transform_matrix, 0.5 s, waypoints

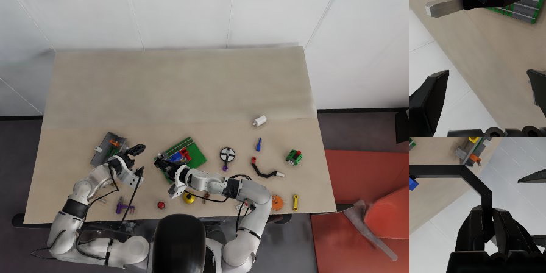R 301 116 172, 46 81 -36, -44 56 70, 10. L 316 188 210, 62 -40 -68, -42 57 -71, 74. Camera 26 -43 1092, 38 1 -92, 4 -100 1
right matrix: -0.772 -0.440 0.459 0.301 0.162 0.562 0.811 0.116 -0.615 0.700 -0.363 0.172; gripper: 0.010
left matrix: -0.666 -0.416 0.620 0.316 -0.723 0.566 -0.396 0.188 -0.186 -0.712 -0.678 0.210; gripper: 0.074

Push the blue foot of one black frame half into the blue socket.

right matrix: -0.767 -0.428 0.478 0.316 0.173 0.580 0.796 0.099 -0.618 0.693 -0.371 0.171; gripper: 0.000
left matrix: -0.665 -0.416 0.621 0.316 -0.723 0.566 -0.395 0.188 -0.187 -0.711 -0.677 0.211; gripper: 0.073
